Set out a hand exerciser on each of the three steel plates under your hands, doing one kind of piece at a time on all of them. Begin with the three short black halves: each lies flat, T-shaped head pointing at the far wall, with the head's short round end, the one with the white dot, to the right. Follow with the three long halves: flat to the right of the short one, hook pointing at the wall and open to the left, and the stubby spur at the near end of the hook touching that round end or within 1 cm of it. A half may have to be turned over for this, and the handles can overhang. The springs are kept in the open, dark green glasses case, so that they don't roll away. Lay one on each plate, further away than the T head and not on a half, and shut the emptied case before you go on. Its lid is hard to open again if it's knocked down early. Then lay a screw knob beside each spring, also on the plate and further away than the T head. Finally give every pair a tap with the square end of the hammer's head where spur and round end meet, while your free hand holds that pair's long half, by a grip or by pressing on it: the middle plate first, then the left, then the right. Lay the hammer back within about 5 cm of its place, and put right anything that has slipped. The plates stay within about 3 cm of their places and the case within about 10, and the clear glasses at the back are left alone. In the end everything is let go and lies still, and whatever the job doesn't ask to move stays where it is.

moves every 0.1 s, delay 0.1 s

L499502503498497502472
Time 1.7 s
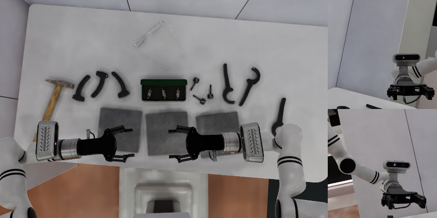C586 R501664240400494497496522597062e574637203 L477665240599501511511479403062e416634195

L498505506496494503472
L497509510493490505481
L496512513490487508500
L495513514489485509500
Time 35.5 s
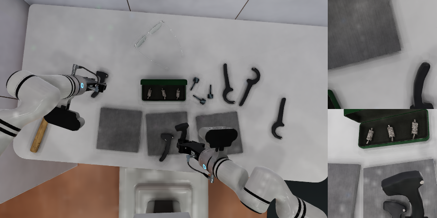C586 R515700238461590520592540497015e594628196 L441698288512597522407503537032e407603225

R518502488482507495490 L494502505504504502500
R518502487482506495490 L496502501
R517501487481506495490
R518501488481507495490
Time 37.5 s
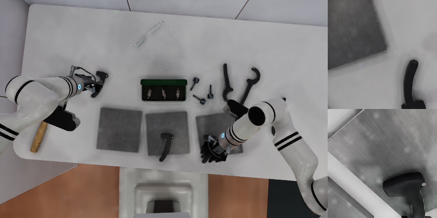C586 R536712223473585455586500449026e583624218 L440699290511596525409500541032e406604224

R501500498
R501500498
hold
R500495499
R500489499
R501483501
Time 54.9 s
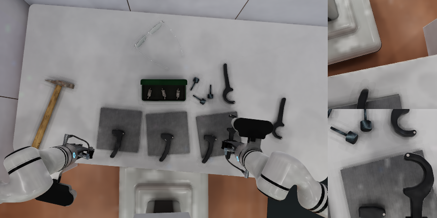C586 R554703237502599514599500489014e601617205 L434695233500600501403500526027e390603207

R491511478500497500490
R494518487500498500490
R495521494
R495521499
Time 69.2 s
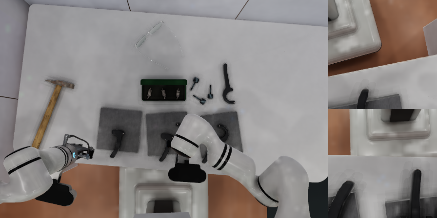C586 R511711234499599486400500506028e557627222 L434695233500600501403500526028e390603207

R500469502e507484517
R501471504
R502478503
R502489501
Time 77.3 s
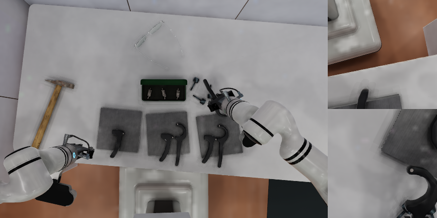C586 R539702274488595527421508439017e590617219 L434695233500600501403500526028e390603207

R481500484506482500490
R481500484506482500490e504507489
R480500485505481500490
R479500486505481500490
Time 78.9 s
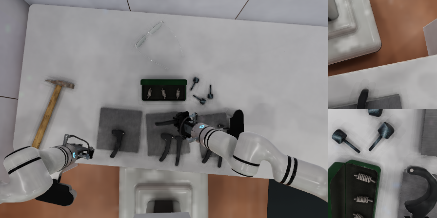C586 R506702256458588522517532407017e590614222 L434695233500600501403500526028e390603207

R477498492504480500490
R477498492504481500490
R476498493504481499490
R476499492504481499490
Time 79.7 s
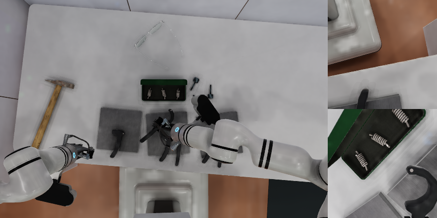C586 R489702250454588507565539435017e575607234 L434695233500600501403500526028e390603207

R477499490503481497490
R477499489503481496490
R477499487503481495490
R478500486502481494490e465500503
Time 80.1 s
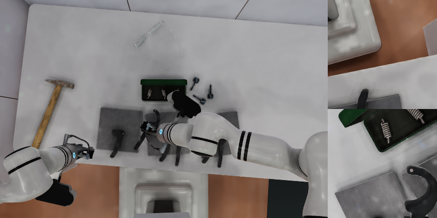C586 R480702246458591499582537457017e563605238 L434695233500600501403500526028e390603207

R478500485502481494490e462501500
R479500483501482494490
R480501483501482493490
R480502484501482493490
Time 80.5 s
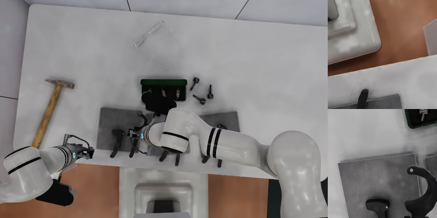C586 R473702242468595492594530481017e548604238 L434695233500600501403500526028e390603207

R485510485500487495490
R490518489499492497490
R494521494499496498490
R493520495
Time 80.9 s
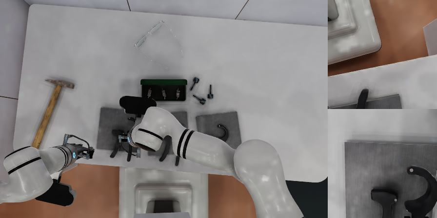C586 R468708239475596488597524494017e536606234 L434695233500600501403500526028e390603207

R494514496
R495508497
R497503498500500500514
R498501499501500500513
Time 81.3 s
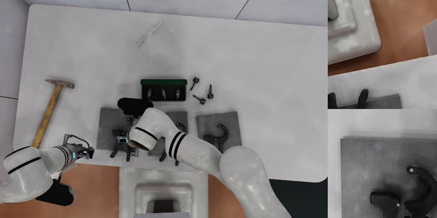C586 R467712238475596487597524494017e533609232 L434695233500600501403500526028e390603207

R498500500501500500511
hold
hold
hold
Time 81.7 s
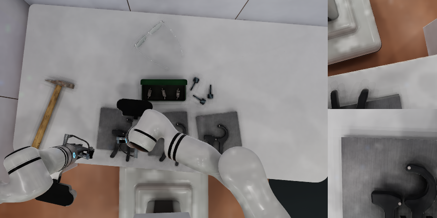C586 R467712238475596488597524494028e533608232 L434695233500600501403500526028e390603207

hold
R500494501
R500489500
R502478502
R504469503
R504471506e509476514
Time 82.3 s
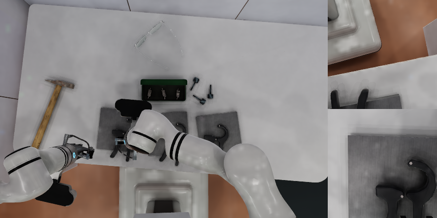C586 R467704237475596487597524494028e535605234 L434695233500600501403500526028e390603207

R504478506e507479511
R502488503
R501495501
hold
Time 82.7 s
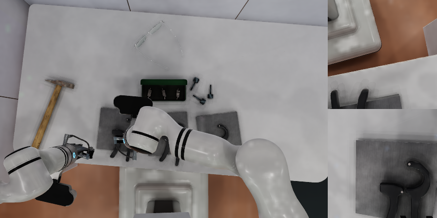C586 R467698239475596488597524494028e537599238 L434695233500600501403500526028e390603207

hold
hold
R506500501501500503500 L503500504
R511500504503500506500 L507501508501500499500
R521500512506500510500 L515501515503499499500
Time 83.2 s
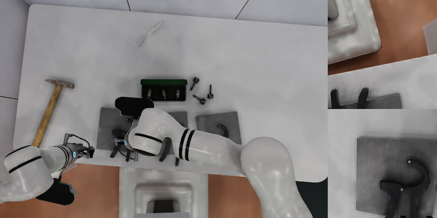C586 R469698238472595489596528496028e544599239 L436695234501600501403500526028e391604208

R526499516508500513500 L521501521505499499500
R531500517508500512500 L524501524506500499500
R531499518507500511500 L522501523505499499500
R531499517506500510500e556513488 L522501523505499499500
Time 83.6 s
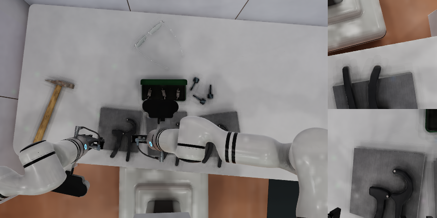C586 R480697243456590499590544502028e564600239 L445696243502600508403500524028e396607213

R532499516506501508500e552513483 L522501523505500499500
R533500514504502504500 L523501523505500499500
R532500514504501502500 L523501523506499499500
R531499515504500499500 L524501523506499499500
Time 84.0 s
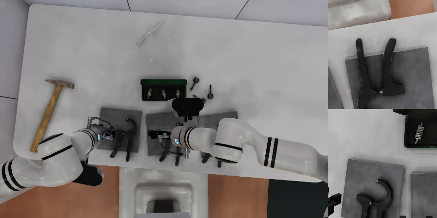C586 R492697248449586505586550506028e580601235 L453696253504599516402500522028e403610218

R531499513503500497500 L523501522505500499500
R530498514503500494500e514494495 L524501523505500499500
R531499513502500492500e510494497 L523501523505499499500
R532499513502499489500 L524501523506499499500
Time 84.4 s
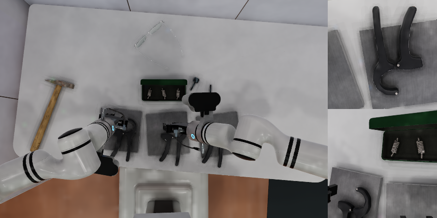C586 R504696253456589508590543508028e586597233 L463696261505597523402500521028e411612222

R532498513503499487500 L523501523506499499500
R530496514504498485500 L524501523505500499500
R530497513504498483500 L524501523505500499500
R522497511504498487500e490495506 L524501523505499499500
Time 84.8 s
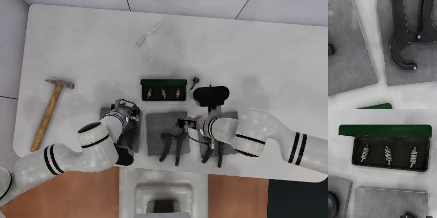C586 R516696257473596510596526510028e585593235 L471697269506595529402500520028e418614225

R514498507503498492500e495501502 L521501520505499499500
R508500502501499495500 L515500514504500499500
R504501500 L512500511503500499500
L511500511
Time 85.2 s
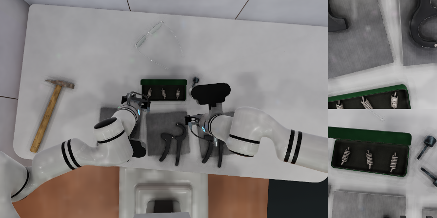C586 R522695259483598513598515513028e582591237 L478697276507593535402500519028e424615227

L511500510502500499500
L510499509503500499500e509504500
L507500507
Re502506498 L505500504
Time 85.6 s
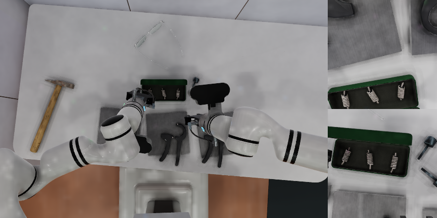C586 R521695259484598513598515513028e582591237 L482698280507592538402500518028e428615227

Re503506498 L504500504
L505499505501500500500
L506499506
L506499506502500499500
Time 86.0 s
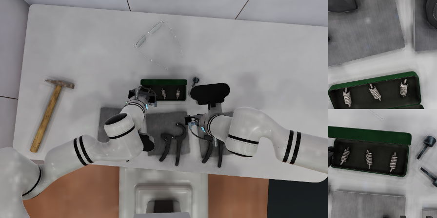C586 R522695259484598513598514513028e583592236 L483698282507592539402500518028e430615228

L504500504
L502500501
hold
hold
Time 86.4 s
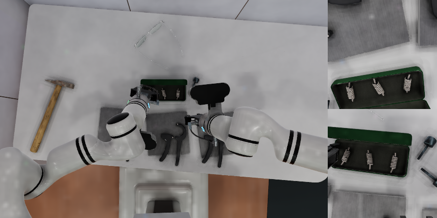C586 R522695260484598513598514513028e583593236 L484697283508591540402501518028e431616228

hold
L500506500500500500493
L500510500500500500493
L500519500500501501495
L501526501500503501500
L501527500
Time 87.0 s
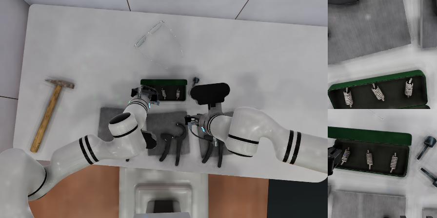C586 R522695260484598513598514513028e583593236 L485704283508591540402500520021e432618226

L501523500500501499500
L501517500
L500514500e504499501
L501511500e504497503
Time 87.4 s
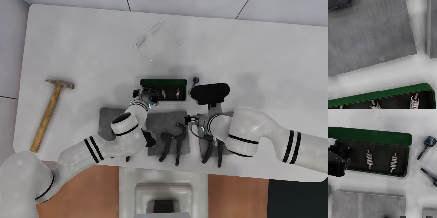C586 R522695260484598513598514513028e583593236 L485711283509591540402501521021e434620225

L501510500
L500508500
L501506499
L500503500500501501495
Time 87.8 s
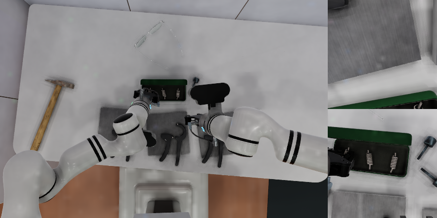C586 R522695260484598513598514513028e583593236 L485715283509591540402501521021e435620225

L500502500500501501495
L499502500500500500480
L499501500500500500483e500496503
L499501500500500500490e500496504
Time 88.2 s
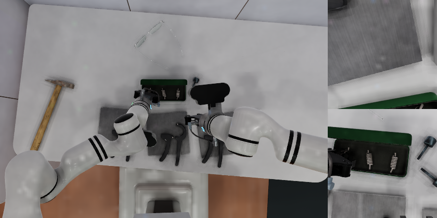C586 R522695260484598513598514513028e583593236 L485716283509591540402500521011e436620225

L499500500499500500490
L499500500499500500490
L499495500
L499490500
